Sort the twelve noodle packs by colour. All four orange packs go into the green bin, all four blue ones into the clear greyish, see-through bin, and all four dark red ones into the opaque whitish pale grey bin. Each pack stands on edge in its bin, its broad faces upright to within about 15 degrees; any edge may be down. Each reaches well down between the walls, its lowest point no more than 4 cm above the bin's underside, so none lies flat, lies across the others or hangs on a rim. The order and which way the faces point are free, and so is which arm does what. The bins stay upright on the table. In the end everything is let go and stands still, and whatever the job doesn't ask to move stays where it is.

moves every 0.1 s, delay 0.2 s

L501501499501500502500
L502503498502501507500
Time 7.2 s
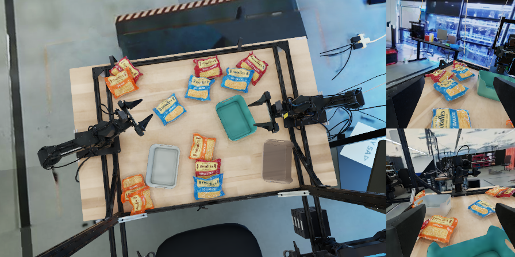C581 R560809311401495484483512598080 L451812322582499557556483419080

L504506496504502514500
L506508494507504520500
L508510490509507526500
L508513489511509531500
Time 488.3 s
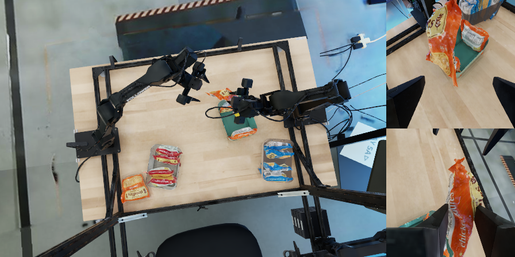C581 R535798328439569540516462591026 L509796334566572478454515412079

L459494488506495499500
L456499486506495499500
L454503486506495499500
L454509485506495499500
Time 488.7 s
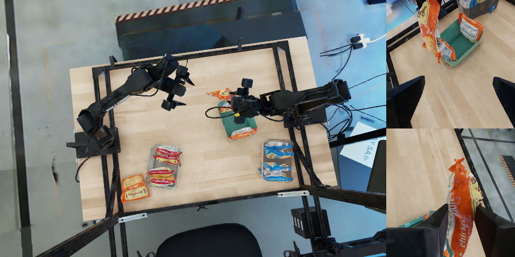C581 R535798328439569540516462591026 L494792329568572488460523411079

L455513485506494499500
L457518486506494500500
L460520487506495499500
L464522488506495499500
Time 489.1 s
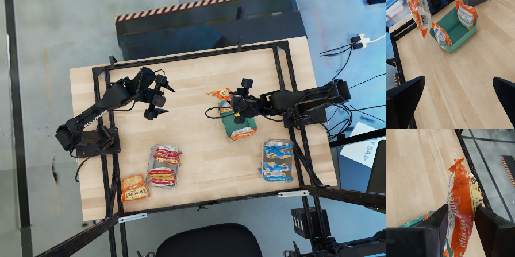C581 R535798328439569540516462591026 L476796323570572499467531411079

L468524489505495500500
L473524491504496500500
L477522493504496499500
L482519495503497499500
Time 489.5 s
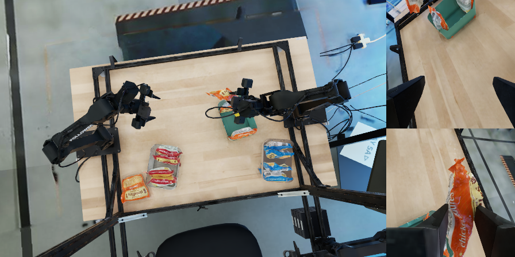C581 R535798328439569540516462591026 L462804318570571509473538412079

L488514497502498500500
L493508498
L497503499
hold
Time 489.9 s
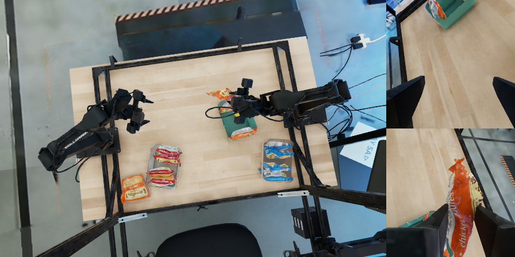C581 R535798328439569540516462591026 L455811316570570514476541412079

hold
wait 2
R500504497499498498490
R503516491498494490490
R509529482495488480490
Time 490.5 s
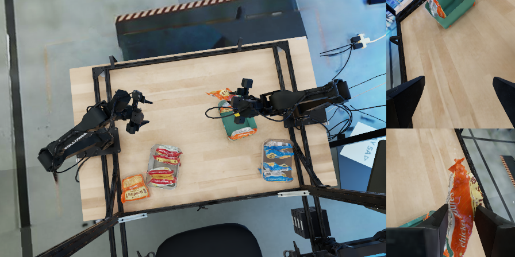C581 R535798328439569540516462591026 L455812316570570514476541412079

R517538476491484473490
R525540471488482470490
R530537470487482469490
R530528472486485472490
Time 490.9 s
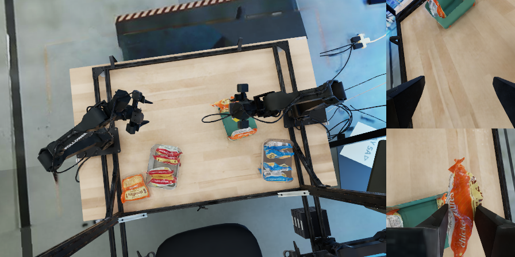C581 R540809320456587524491469595026 L455812316570570514476541412079

R526519477488489478490
R517510485492494486490
R508504494496497494490
R502501498
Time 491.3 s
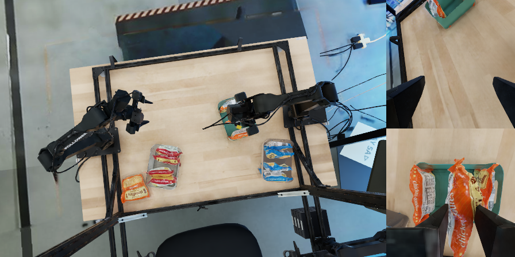C581 R552819310486599502467493594026 L455812316570570514476541412079

hold
hold
hold
hold
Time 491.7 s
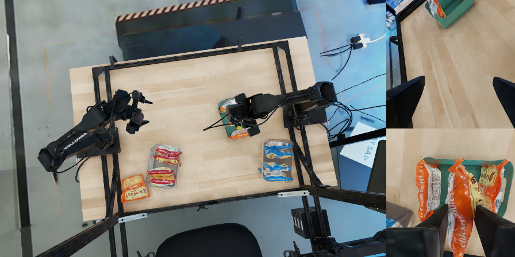C581 R553820309489599500465496594026 L455812316570570514476541412079

R499512502493500498490
R499524504486499496490
R500531504482499494490
R499529503483499495490
R500527502486499495490
R500525501489499496490
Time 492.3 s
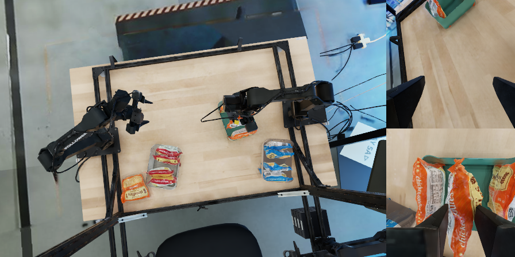C581 R553828311495598482466515593026 L455812316570570514477541412079

R499523502490500497490
R499521502490500497490
R500514501493500498490
R501511499495500499490
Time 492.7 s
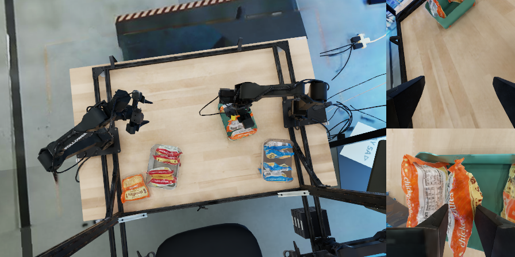C581 R552838312500594466467532589026 L455812316570570514477541412079

R501511498496500499490
R501510499497500499490
R502509498
R503508496499500498490
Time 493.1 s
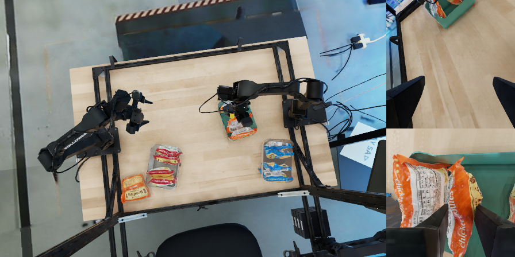C581 R552842311500591459467538586026 L455812316570570514477541412079

R504508497
R504506497
R505505496
R505505497
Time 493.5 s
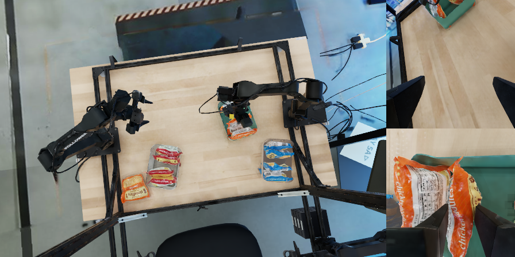C581 R552843310499591458467540585026 L455812316570570514477541412079

R505505496
R505504496
R505504496
R505504498
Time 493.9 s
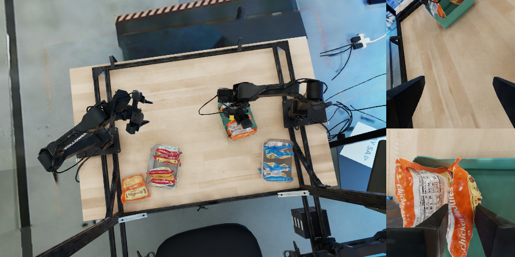C581 R551843309498591458466539586026 L455812316570570515477541412079

R505504499
R504504499
R504504500
R505504499
R504504499
R504504500
R505504500
R504504500
R504504499
R504504499
R505505500
R504505500
R504503499
R504501497501499498490
R504501497
R503500497
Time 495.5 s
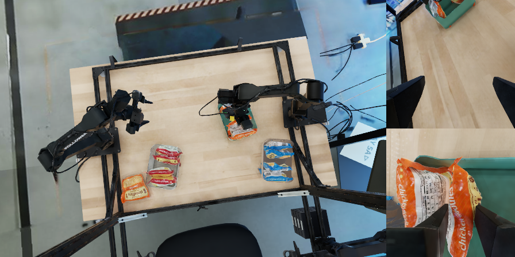C581 R552843308499591458466539586026 L455812316570570515477541412079

R502500497506500500490
R502499497511500502490
R502500499513500503490
R502501500513500504490
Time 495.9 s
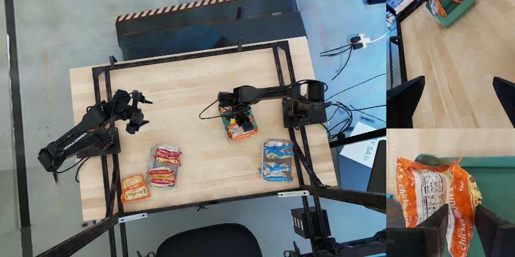C581 R553843306500593463466535587026 L455812316570570515477541412079

R502502500514501503490
R502503500514501503490
R502502500514501503490
R502502501515500503490
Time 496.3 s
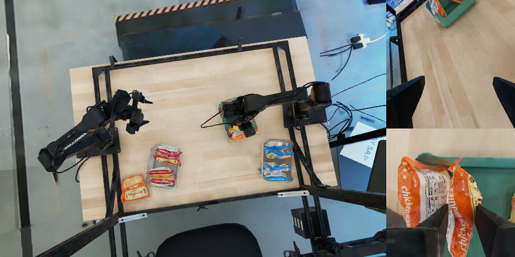C581 R553842305494598480464517592026 L455812316570570515477541412079

R503503501509500502490
R502503502504501500490
R502502502
R502502502
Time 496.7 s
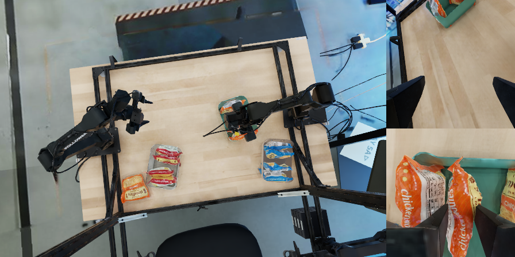C581 R553842305489599494464501593026 L455812316570570515477541412079

R501502502
R502503501
R501502501
R501502501
R501502501
hold
R502502501
R502502501
R502502501
R501500500
R501498500
R501498498
R501499497
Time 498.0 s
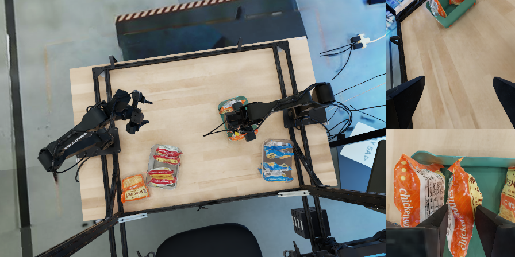C581 R553842305490599495464501593026 L455812316570570515477541412079

R501499496
R501500496500499500490
R500500497
hold
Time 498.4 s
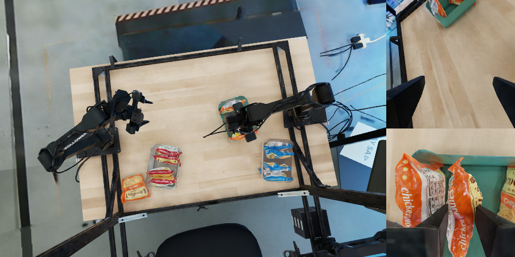C581 R554842305491600497464500593026 L455812316570570515477541412079

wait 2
R501500498
R501500497
R501500496
R501500496
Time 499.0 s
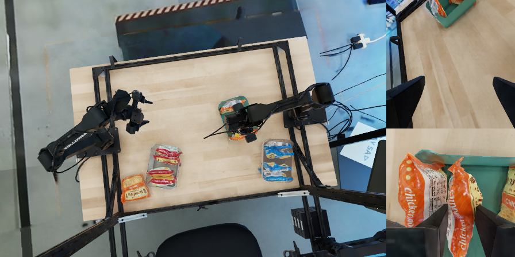C581 R554842304491600497464500593026 L455812316570570515477541412079

R501501498
hold
R500500500500500500514
R500500501500500500508
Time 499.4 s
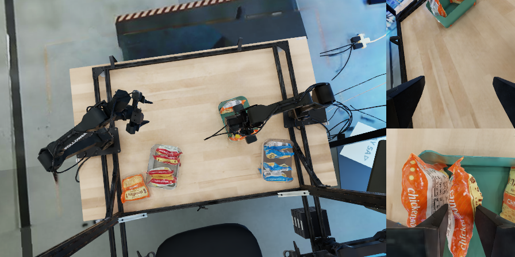C581 R554842303491600497464499593026 L455812316570570515477541412079

R500500502500500500507
R500499502
R500493502
R501488501
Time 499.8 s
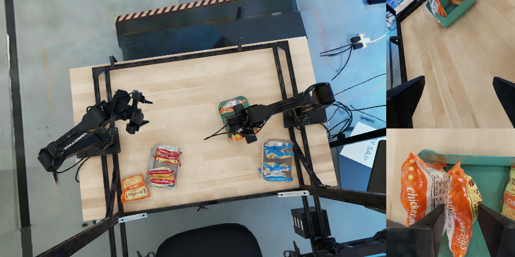C581 R554842303491600497464500593034 L455812316570570515477541412079

R501486500
R501486501
R501484502
R501482501
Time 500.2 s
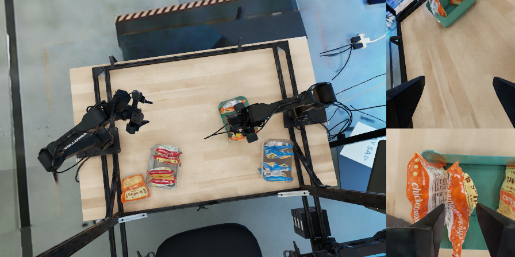C581 R555838304491600497464500593034 L455812316570570515477541412079

R499472504500500501514
R497464506500500501514
R497459507500500500540
R498459507500500500532
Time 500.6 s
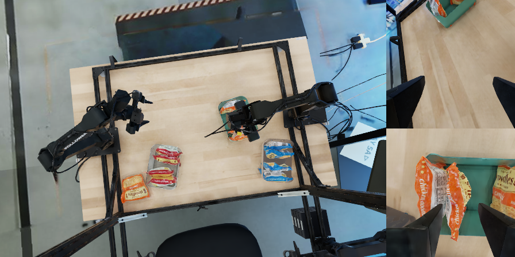C581 R555829305491600497464500593043 L455812316570570515477541412079

R499476504500501500520
R500493501
hold
hold
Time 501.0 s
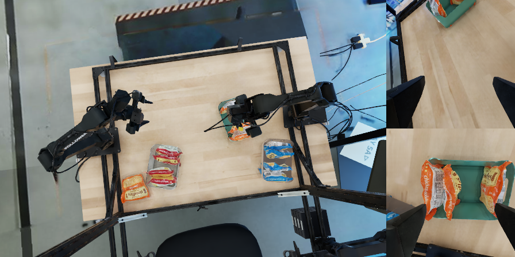C581 R554817307491599497464500593079 L455812316570570515477541412079

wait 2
L501500499
L502500496498499500500
L504501492495500501500
L507503488492500502500
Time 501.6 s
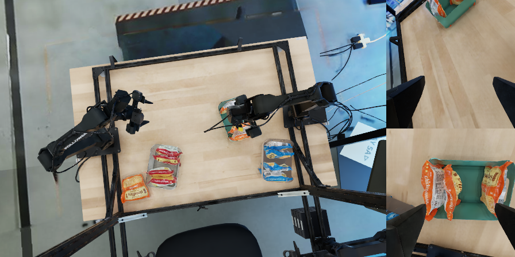C581 R554817307491600497464500593079 L455812316570570514476541412079

L508504484490500503500
L509505479488499504500
L509506475487499506500
L510507472486499508500
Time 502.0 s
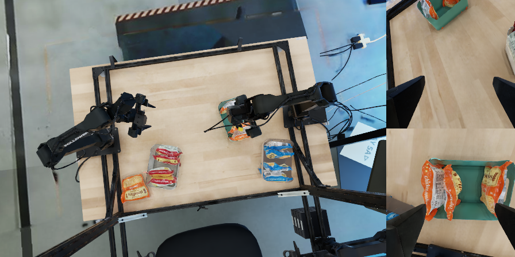C581 R554817307491600497464500593079 L457813310567574506475531408079

L509507468485499509500
L508507464485498510500
L506507461486498512500
L503509459487497514500
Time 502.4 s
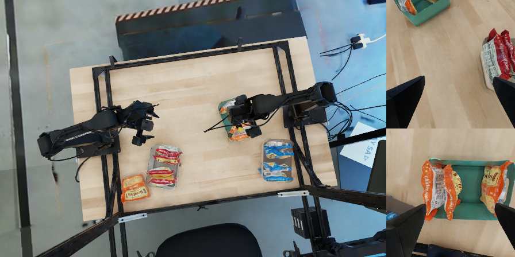C581 R554817307491600497464500593079 L461816299559581493475510404079

L500509457488497515500
L498509456490496515500
L495509456493496516500
L491509456495495516500
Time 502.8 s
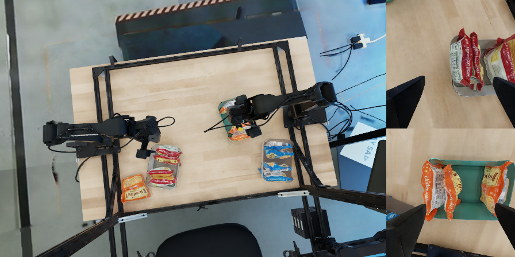C581 R554817307491600497464500593079 L462819282543588481479489403079

L488509456497495516500
L485509456499495516500
L482509459501495515500
L479509461502494514500
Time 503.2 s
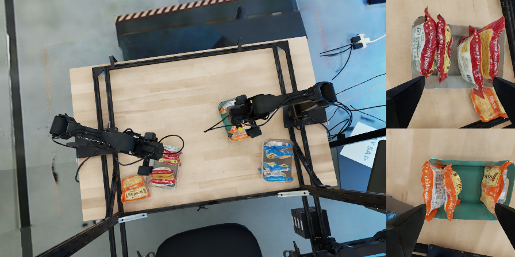C581 R554817307491599497464500593079 L458822265524594478489480403079

L478508463504494512500
L477507466505495510500
L476507469506495508500
L476507473507496507500
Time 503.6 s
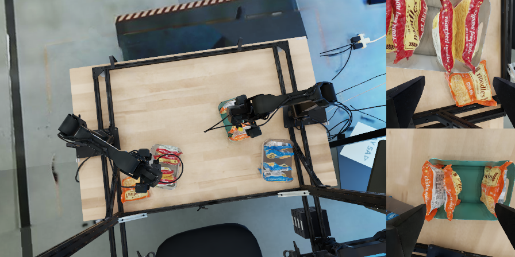C581 R554817307491599497464500593079 L450826249508598483500483401079

L476506476507496506500
L478506480507496504500
L480505483506496503500
L483504486505497502500
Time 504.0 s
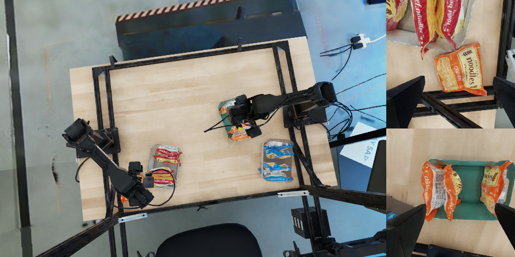C581 R554817307491599497464500593079 L440828239500600493506493400079

L486503490504498501500
L490502492503498501500
L494502495
L498501498
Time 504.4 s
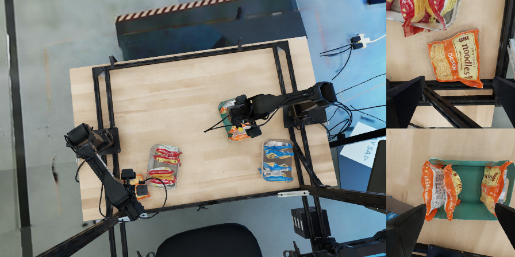C581 R554817307491599497464500593079 L434829234498600500509500400079

hold
hold
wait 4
L501506499501500500489
L501512499501500500489
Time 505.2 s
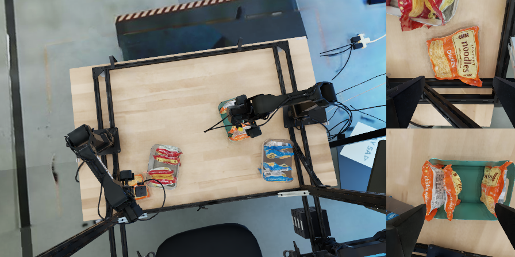C581 R554817307491599497464500593079 L433830233497600501510501401079

L501515499501499500492
L500514499
L500514499502500500487
L501514498502500500488
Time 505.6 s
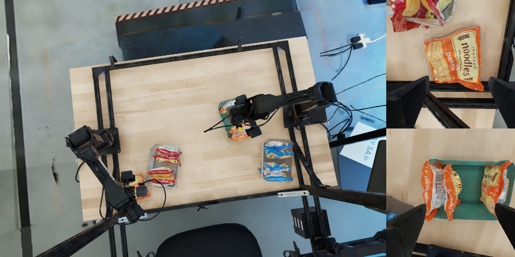C581 R554817307491599497464500593079 L433834233497600502511502401069

L501515499501500500492
L501513499500499500500
L500514499501499501487
L501513499501500501487
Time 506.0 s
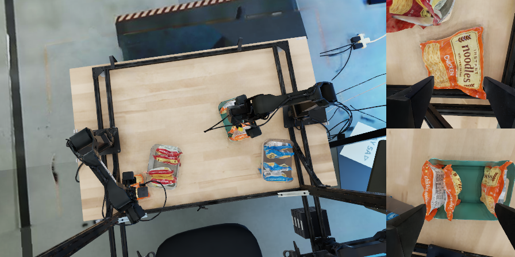C581 R554817307491599497464500593079 L433840232497600504511504401057

L500513498501500500492
L501511498
L500510499
L501509500501499500491
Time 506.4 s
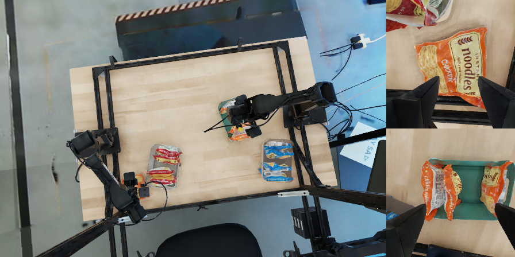C581 R554817307491599497464500593079 L433845232497600505511505401044

L500508499501500501491
L500508500501500501494
L500508500
L500507499
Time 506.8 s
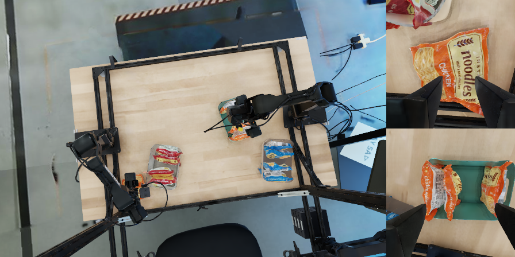C581 R554817307491599497464500593079 L433848232497600506512506401036

L500506499
L500504500
L500504500
L500504500
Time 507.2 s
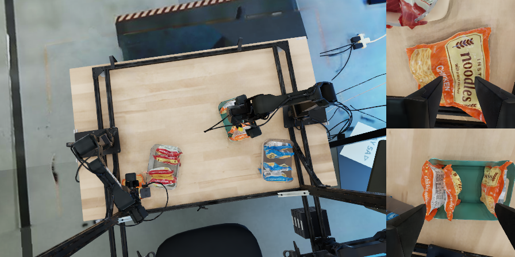C581 R554817307491599497464500593079 L433851232496600506512506401036

L500505500
L500503500
L501504500
L500504500
